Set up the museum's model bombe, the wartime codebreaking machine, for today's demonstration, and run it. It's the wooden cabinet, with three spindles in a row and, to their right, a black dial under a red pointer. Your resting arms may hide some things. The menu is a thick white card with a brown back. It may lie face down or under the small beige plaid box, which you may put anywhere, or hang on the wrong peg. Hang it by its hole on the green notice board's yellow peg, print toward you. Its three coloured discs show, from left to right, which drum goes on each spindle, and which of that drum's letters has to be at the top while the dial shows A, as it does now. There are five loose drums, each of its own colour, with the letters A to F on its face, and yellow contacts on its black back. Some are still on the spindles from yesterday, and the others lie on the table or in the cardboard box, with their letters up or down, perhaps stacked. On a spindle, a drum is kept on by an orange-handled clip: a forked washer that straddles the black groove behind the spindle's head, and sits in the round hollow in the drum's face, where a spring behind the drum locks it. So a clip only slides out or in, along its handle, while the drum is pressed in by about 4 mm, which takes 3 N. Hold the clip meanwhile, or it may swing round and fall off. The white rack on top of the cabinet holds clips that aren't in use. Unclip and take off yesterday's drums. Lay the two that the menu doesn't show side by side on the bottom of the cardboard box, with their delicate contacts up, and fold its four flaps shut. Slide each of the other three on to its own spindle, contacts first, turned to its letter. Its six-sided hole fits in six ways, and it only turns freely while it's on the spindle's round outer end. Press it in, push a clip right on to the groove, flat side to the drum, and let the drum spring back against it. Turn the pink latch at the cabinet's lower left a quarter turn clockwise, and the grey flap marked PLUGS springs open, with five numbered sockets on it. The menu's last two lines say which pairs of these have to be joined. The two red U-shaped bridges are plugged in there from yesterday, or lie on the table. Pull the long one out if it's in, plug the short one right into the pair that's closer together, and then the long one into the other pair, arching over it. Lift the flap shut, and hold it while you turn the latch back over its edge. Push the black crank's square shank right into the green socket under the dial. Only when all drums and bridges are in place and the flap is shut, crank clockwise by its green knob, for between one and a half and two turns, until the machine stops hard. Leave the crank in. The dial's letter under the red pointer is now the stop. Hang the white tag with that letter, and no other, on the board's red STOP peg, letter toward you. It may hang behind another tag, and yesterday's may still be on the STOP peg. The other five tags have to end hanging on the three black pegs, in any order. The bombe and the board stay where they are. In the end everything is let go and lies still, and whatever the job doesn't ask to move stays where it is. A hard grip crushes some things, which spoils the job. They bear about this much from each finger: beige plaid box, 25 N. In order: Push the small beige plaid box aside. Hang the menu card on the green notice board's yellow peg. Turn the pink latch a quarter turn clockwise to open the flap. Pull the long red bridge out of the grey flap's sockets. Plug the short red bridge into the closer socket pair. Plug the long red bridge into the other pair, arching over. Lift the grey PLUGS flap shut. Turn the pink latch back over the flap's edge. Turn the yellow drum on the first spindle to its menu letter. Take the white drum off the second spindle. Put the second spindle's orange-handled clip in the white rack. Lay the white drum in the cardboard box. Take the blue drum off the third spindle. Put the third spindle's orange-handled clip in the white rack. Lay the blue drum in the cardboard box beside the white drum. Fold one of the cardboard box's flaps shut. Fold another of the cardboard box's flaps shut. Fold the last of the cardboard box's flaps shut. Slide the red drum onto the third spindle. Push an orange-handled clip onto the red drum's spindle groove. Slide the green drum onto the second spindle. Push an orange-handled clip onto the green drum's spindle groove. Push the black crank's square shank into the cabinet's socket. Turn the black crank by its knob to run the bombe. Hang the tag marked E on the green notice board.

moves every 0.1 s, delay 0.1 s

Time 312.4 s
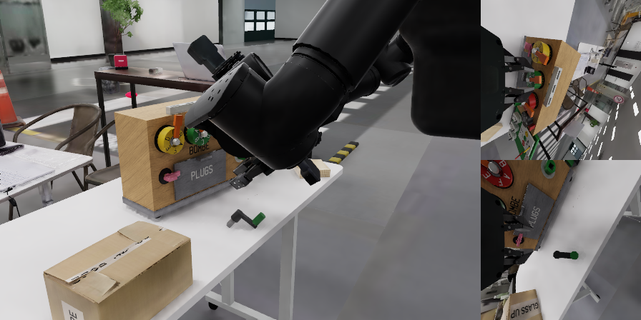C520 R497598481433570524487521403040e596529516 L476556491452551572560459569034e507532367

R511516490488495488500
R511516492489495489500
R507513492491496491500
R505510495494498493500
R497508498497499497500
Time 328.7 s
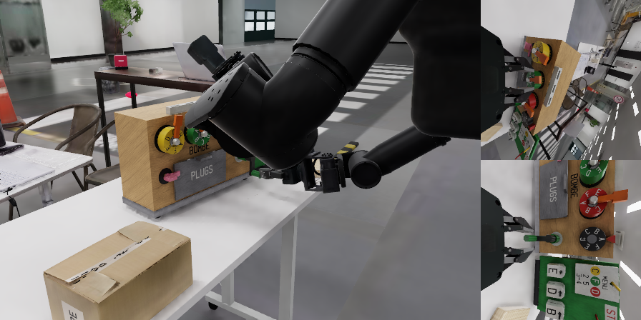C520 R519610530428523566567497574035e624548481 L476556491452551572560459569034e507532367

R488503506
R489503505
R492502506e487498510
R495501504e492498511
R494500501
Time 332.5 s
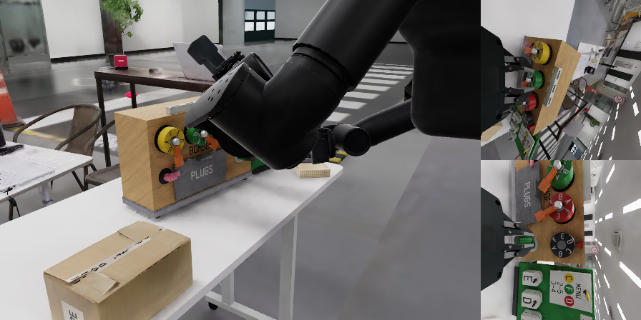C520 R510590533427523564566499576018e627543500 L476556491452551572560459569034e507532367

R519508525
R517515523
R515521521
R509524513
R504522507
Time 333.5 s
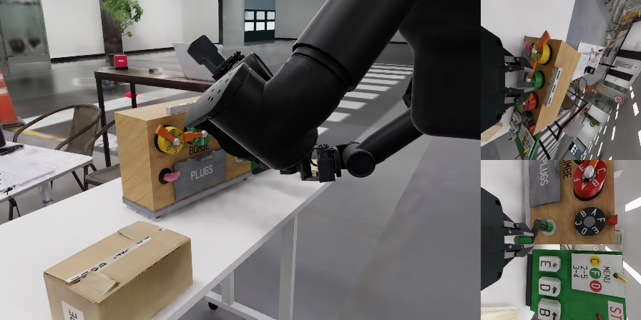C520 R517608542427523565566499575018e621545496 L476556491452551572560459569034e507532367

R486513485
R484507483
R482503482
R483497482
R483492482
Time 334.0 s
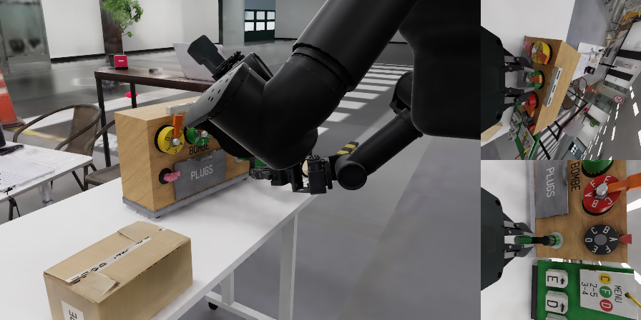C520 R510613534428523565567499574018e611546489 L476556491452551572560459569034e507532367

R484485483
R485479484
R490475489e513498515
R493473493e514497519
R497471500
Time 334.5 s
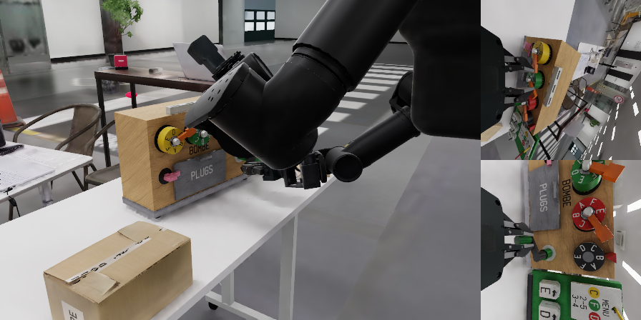C520 R504605527428524565567499575018e614546491 L476556491452551572560459569034e507532367

R501471505
R506473510
R510477513
R513482517
R513487518
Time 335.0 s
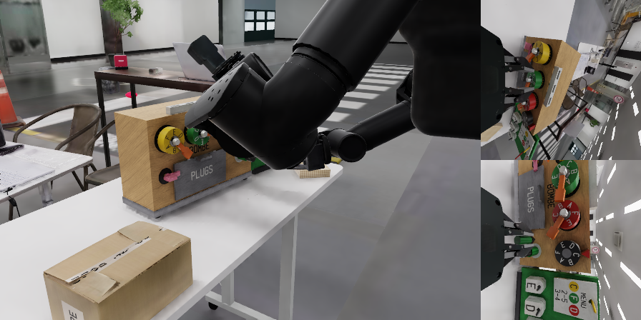C520 R506593529427523564566499575018e622543500 L476556491452551572560459569034e507532367

R511492515
R510497514
R509499513
R509500512
R508501512
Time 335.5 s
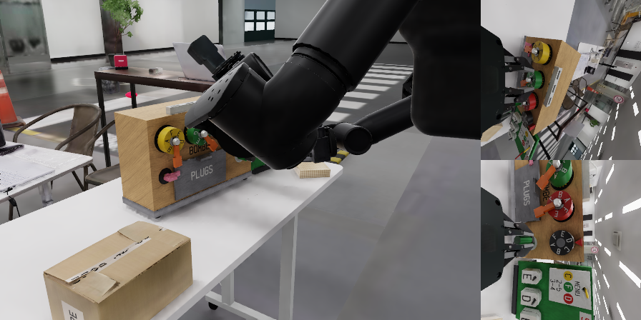C520 R510590533427523564566499575018e627541503 L476556491452551572560459569034e507532367

R506501510
R506502510
R507503511
R507503511
R505503509
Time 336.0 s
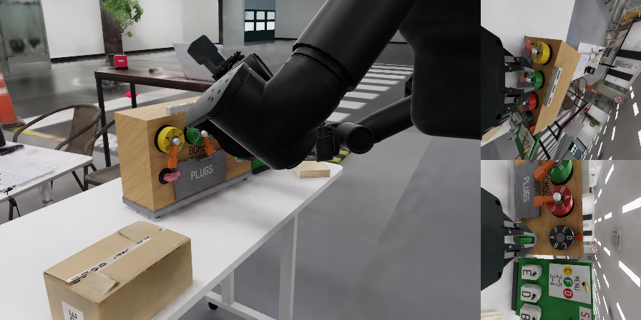C520 R513590536427522564566500575018e629541504 L476556491452551572560459569034e507532367

R503502507
R502502506
R502502506
R502502505
R502502505
R502502505
R502502505
R502502505
R502502505
R502502505
R502502505
R502502505
R504504508
R506505510
R510509514
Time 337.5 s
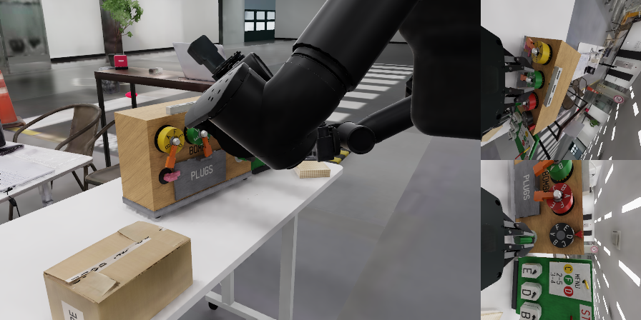C520 R514590537427522564566500575018e630540505 L476556491452551572560459569034e507532367

R510512515
R507510511
R503507506
R501505504
R501506504
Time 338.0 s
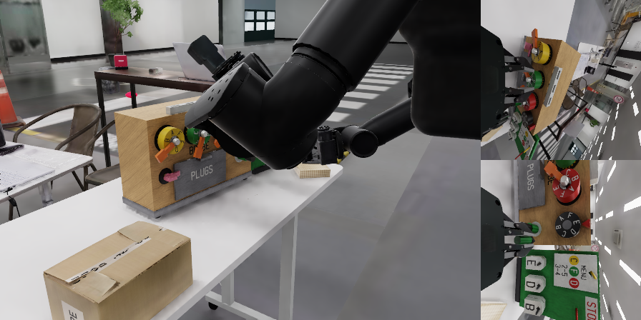C520 R518595542428523565566498575018e630540505 L476556491452551572560459569034e507532367

R501505503
R500503502
R500506503
R501508503
R501509503
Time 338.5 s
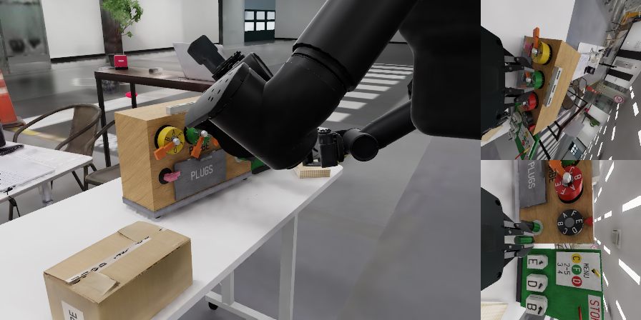C520 R518596543427522565566500575018e630541504 L476556491452551572560459569034e507532367

R501509503
R501508503
R501508503
R501508503
R501508503
R501508503
R501508503
R501508503
R501508503
R501508503
R501508503
R501508503
R501508503
R500505502
R499503501
R499501500
R499499500
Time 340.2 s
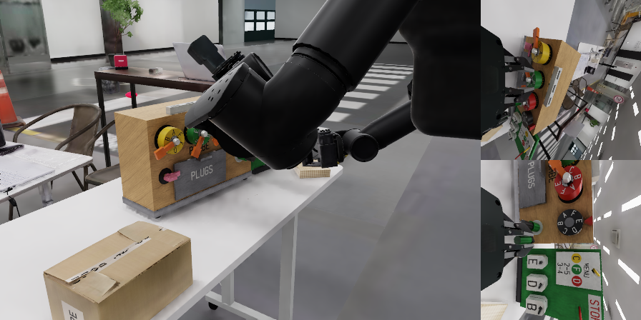C520 R518596543427522565566499575018e630541504 L476556491452551572560459569034e507532367

R499500500499500499519
R499500500499500499519
R499500500500500500515
R499497501500500501505
R499498501
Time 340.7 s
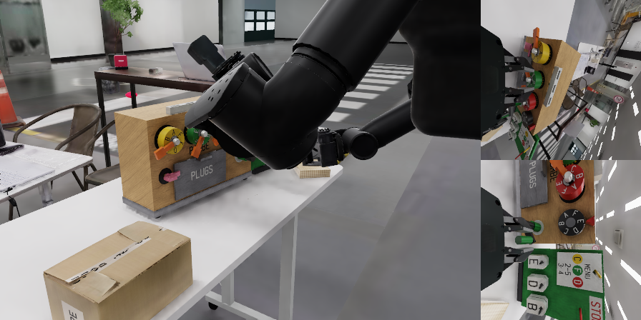C520 R518597543428524565566499575035e630541504 L476556491452551572560459569034e507532367

R499498500
hold
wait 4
R510496492
R520493483
R525496482500499498500
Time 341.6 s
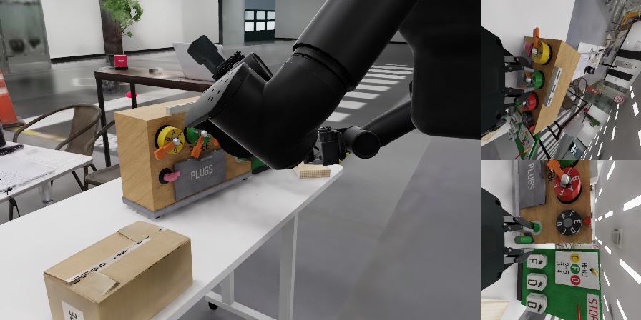C520 R520595541428523565567499574036e633540505 L476556491452551572560459569034e507532367

R525497486499499497500
R523498504497499495512
R522500517494499494512
R517499529495500494508
R513500529496500494500
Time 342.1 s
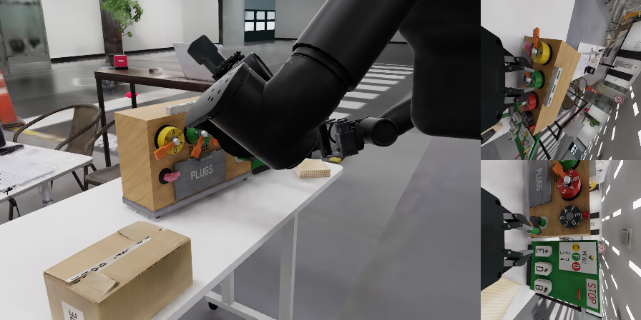C520 R531593543429532562566499575046e643534511 L476556491452551572560459569034e507532367

R507499519498500496500
R498501516499500498500
R493506515498500498500e495503499
R494505516e494504498
R494504511
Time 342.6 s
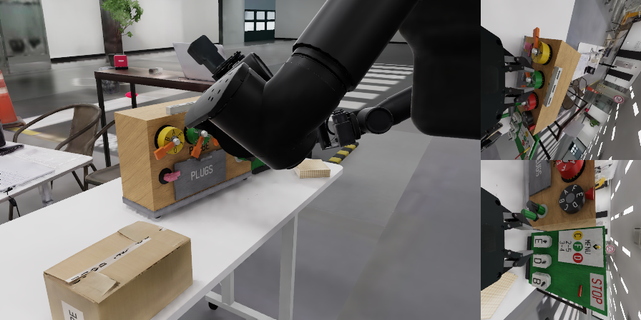C520 R532594552431539561565499576047e644531515 L476556491452551572560459569034e507532367

R494506507
R493505506
R495504505
R495504505
R495504505
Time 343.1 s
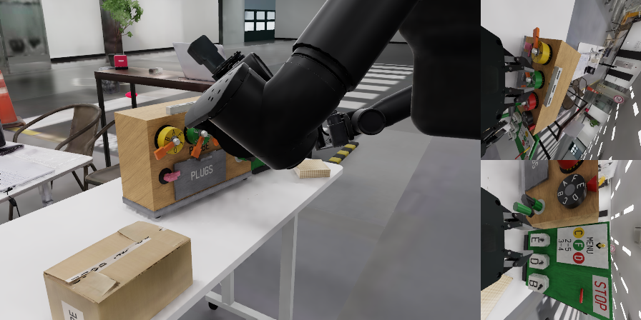C520 R529596556431539561566499575047e641532514 L476556491452551572560459569034e507532367

R495504504
R496503503
R498502501
hold
hold
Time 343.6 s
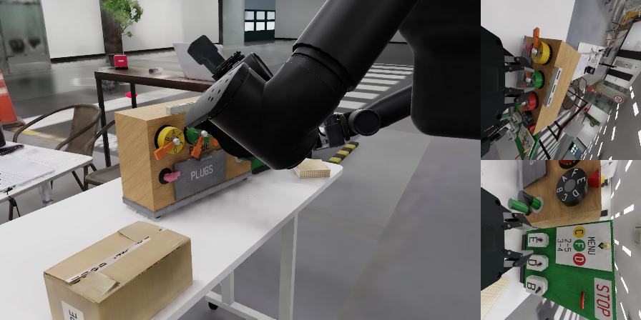C520 R527597558431539561566499575047e638533514 L476556491452551572560459569034e507532367

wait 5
R494505505
R489508509500499500500
R488506509
R490505507
R491504505
R493503504
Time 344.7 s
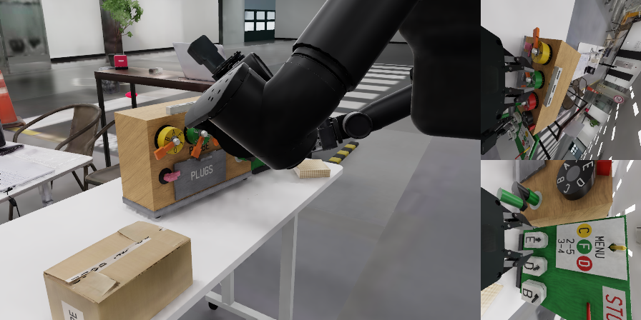C520 R523601561431539561565499576047e633535513 L476556491452551572560459569034e507532367

R494503504
R494503503
R494502503
R494502503
R496502502
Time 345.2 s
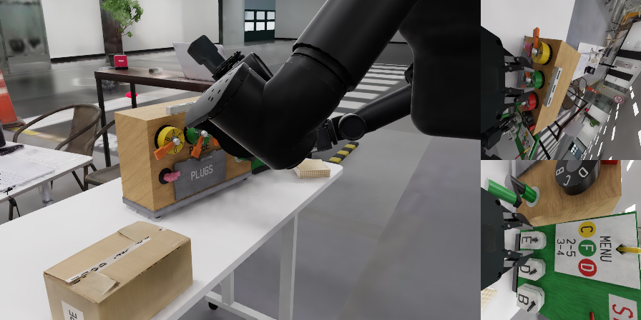C520 R520602564431539561565499576047e629536513 L476556491452551572560459569034e507532367

hold
hold
R499500498500499500494
R499500498500499500494
R500499499500499500488
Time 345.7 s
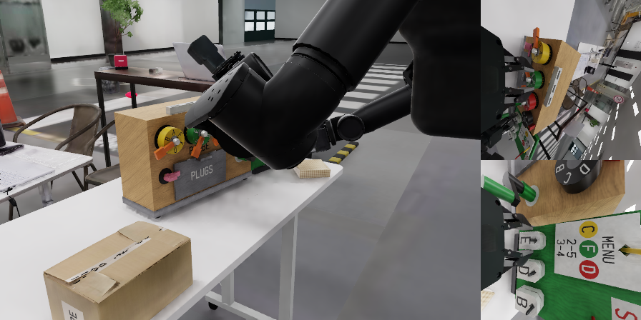C520 R519603564431539560565499576044e628536513 L476556491452551572560459569034e507532367

R500499500500500500488
R500500500500500500488
R500500500500500500494
R500500500500500500494
R500500500500500500494
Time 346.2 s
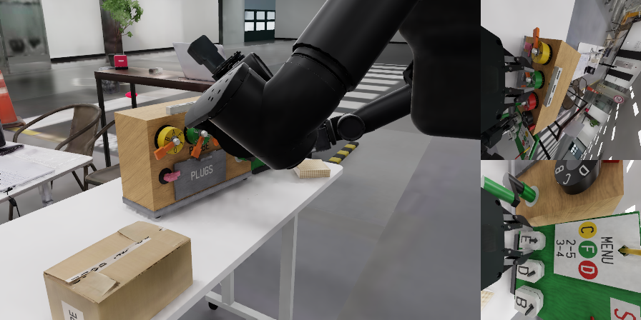C520 R519602564430539560565499576042e629536513 L476556491452551572560459569034e507532367

R500500500500500500504
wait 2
R503499497499501500500
R506497494499502499500
R512497489
R516497486
R518497484
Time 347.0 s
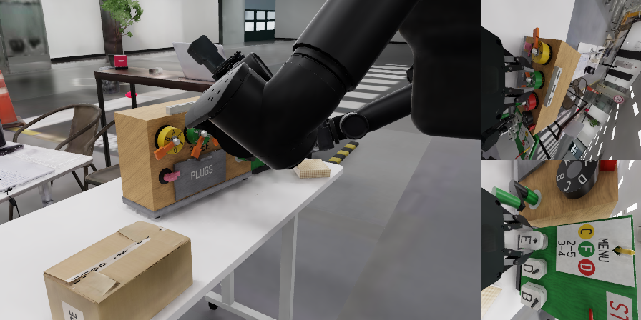C520 R522601561432540561566499575042e633535513 L476556491452551572560459569034e507532367

R520496483
R532487491500501500500
R543478500
R545470513500503500500
R542466519500503500500
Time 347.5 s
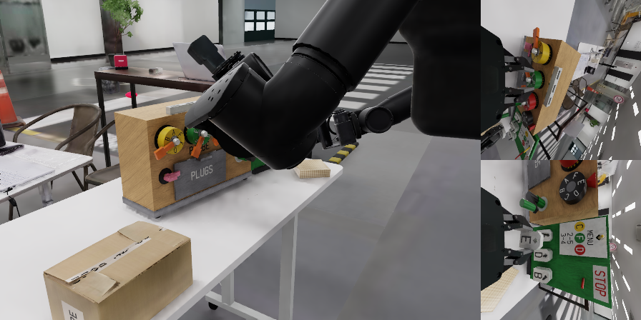C520 R537594557433540562567500574042e647528516 L476556491452551572560459569034e507532367

R530463529501502500500
R522463537501503499500e519467516
R508463543e509475514
R498465546501502500500
R497478529
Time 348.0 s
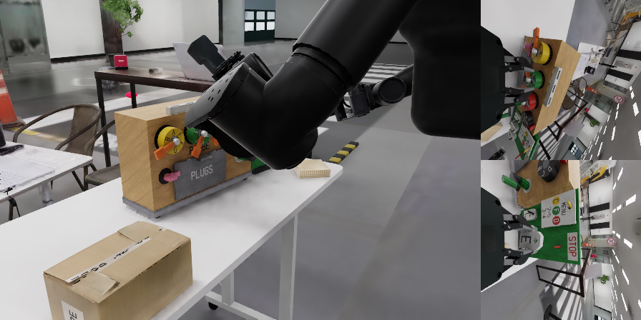C520 R548577573436541565571499571042e657513524 L476556491452551572560459569034e507532367

R498489512
hold
hold
R499500502502498498500
R497501504503495495500
R496501506504495495500
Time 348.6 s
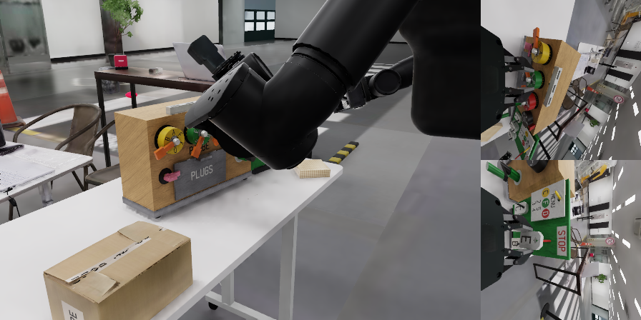C520 R547574579436541565570496572042e656511527 L476556491452551572560459569034e507532367

R496500507504496496500
R495501506502498497500
R494500507
R492500508
R491501508
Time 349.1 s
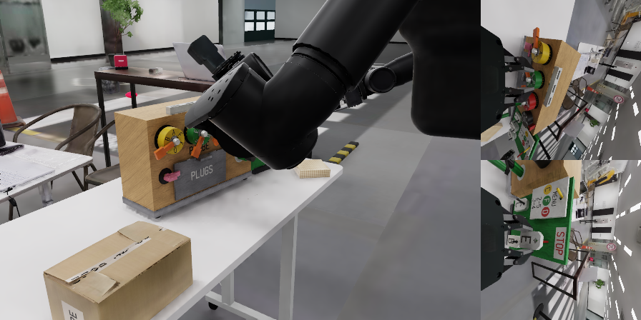C520 R545574582435541564566490574042e654511528 L476556491452551572560459569034e507532367

R491500508
R492500507
R494501506
R495501505
R495501505
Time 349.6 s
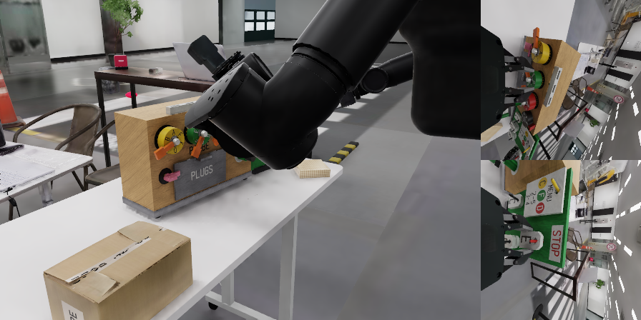C520 R541575585435541564566490574042e651513528 L476556491452551572560459569034e507532367

R494502505
R495502504
R497502502
hold
hold
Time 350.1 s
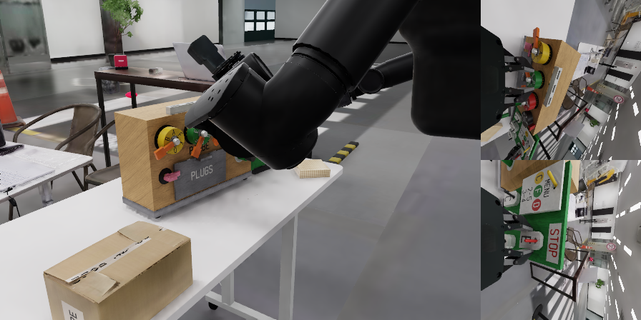C520 R540575587435541564566490574042e649515528 L476556491452551572560459569034e507532367

hold
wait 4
R500500498499500500514
R500500498499500500509
R501499499500500501505
R502499501
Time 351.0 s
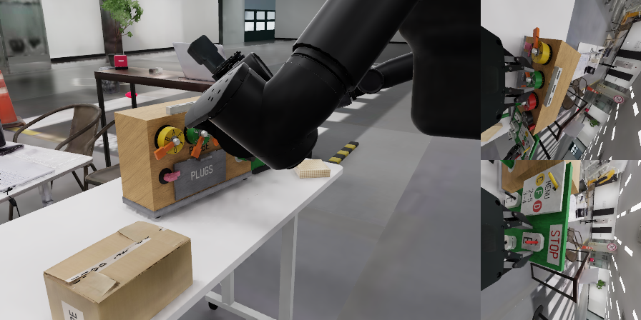C520 R539576587435542563566490575050e650515528 L476556491452551572560459569034e507532367

R510494494
R517488486
R520486481
R521487478
R518492473500500499540
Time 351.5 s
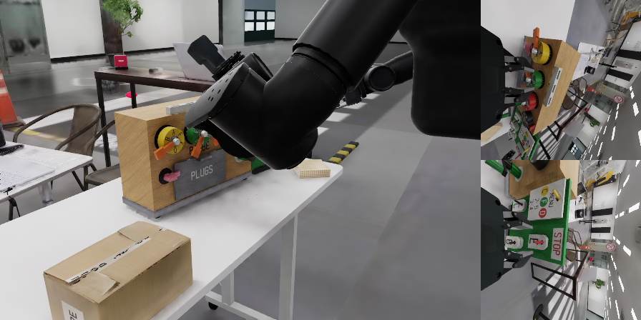C520 R545572580434541563566491574050e655509528 L476556491452551572560459569034e507532367

R514497469500500499540
R510499470500500500540
R507501481500500500526
R506501486500500500515
R506499486500501500506
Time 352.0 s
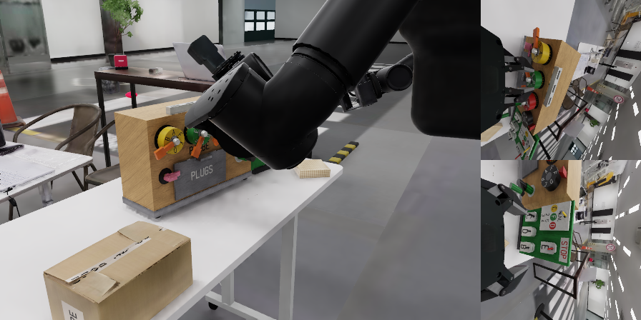C520 R551571568434541563566490575103e660504528 L476556491452551572560459569034e507532367

R505499485
R504499488
R504499492
R503499493
R503498494
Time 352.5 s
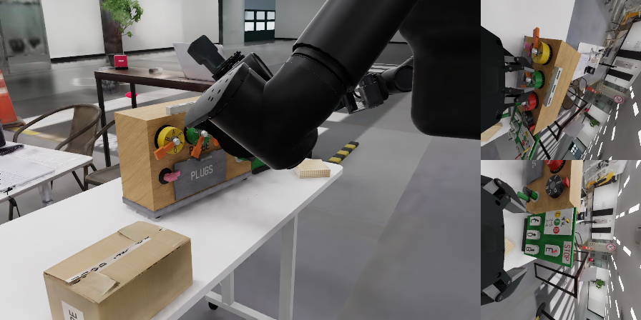C520 R553571561435541564566490574106e662503528 L476556491452551572560459569034e507532367

R503498494
R503499494
R502499495
R501499498
R501498500
